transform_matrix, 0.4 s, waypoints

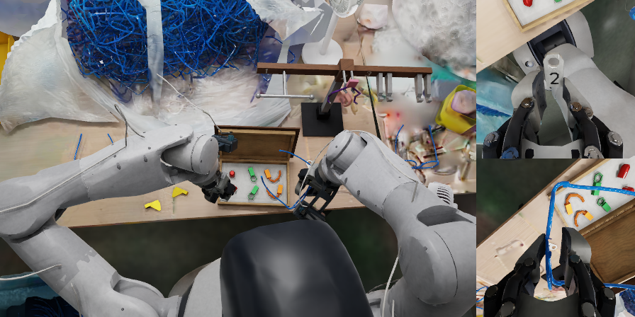R 319 -118 149, -5 27 -96, 49 84 21, 17. L 290 93 186, -12 -27 -96, -29 -91 29, 20. Camera 45 54 1144, 34 0 -94, 2 -100 0
right matrix: -0.868 0.493 -0.050 0.319 0.464 0.843 0.271 -0.118 0.176 0.213 -0.961 0.149; gripper: 0.017
left matrix: 0.949 -0.294 -0.115 0.290 -0.314 -0.912 -0.265 0.093 -0.027 0.288 -0.957 0.186; gripper: 0.020

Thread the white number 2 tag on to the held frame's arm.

right matrix: -0.944 0.331 -0.005 0.322 0.318 0.911 0.263 -0.072 0.092 0.246 -0.965 0.138; gripper: 0.000
left matrix: 0.948 -0.297 -0.112 0.290 -0.317 -0.910 -0.267 0.093 -0.023 0.288 -0.957 0.187; gripper: 0.000
